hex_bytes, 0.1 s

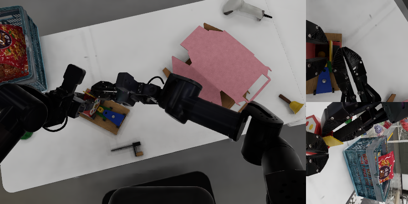R -204 1041 310, -89 42 19, 21 0 98, 0. L -235 1027 271, 18 92 34, 89 0 -46, 27. Camera 1170, 0 97 25, 100 0 0

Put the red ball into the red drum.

800800800800800800FFF7E680677B800800800B68
